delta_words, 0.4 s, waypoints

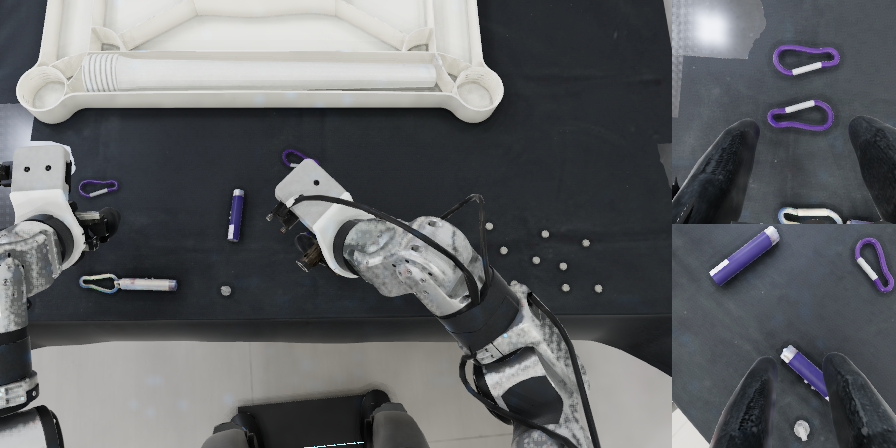R -8 668 175, -41 84 36, 67 1 75, 25. L -267 679 191, -3 88 48, 100 0 8, 54. Camera 719, 3 96 26, 100 -3 0

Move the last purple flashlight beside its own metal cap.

R left 17 up 5 tipnear 1 cw 20 tipright 2 open 1 L left 2 tipaway 0 close 1
